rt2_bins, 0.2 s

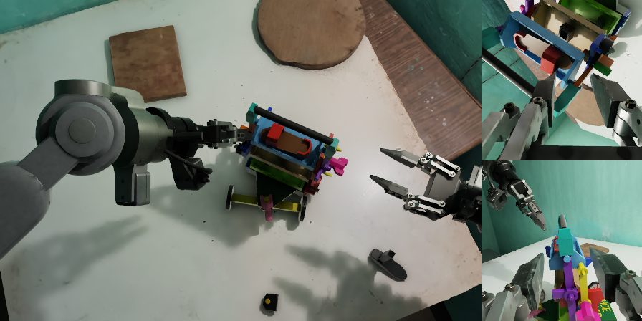R 426 -70 252, 38 93 0, 93 -38 1, 48. L 465 161 244, 33 -58 -74, 14 81 -57, 35. Camera 183 140 922, 33 2 -94, 6 -100 0

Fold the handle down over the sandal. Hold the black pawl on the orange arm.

0 128 128 128 128 128 128 117 128 138 122 103 139 134 152
